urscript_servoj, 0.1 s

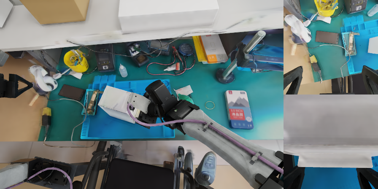R joints 49 121 88 -18 -23 -26, 301 49 113, 8 69 -72, 99 -12 -1, 76. L joints 12 75 90 -79 7 10, 278 439 309, 45 -2 -89, 0 -100 3, 90. Camera 141 -45 698, 37 15 -92, 17 -98 -9
servoj([0.8547, 2.1184, 1.5367, -0.3223, -0.4005, -0.4456]) # right
rq_move(40) # right
servoj([0.2109, 1.3089, 1.5671, -1.3737, 0.1191, 0.1786]) # left
rq_move(0) # left

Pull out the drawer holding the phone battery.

servoj([0.8585, 2.1319, 1.5486, -0.3105, -0.3877, -0.4358]) # right
rq_move(48) # right
